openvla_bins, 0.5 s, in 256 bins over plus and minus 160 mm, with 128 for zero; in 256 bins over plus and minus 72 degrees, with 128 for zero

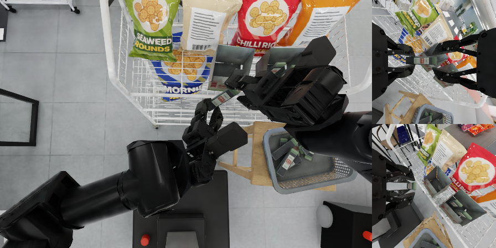R 130 -85 567, -26 -17 95, 70 64 30, 43. L 79 -57 620, 28 -66 70, 71 63 32, 29. Camera 697, 3 -11 -99

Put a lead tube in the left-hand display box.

128 128 128 128 128 128 51 128 128 128 128 128 128 48
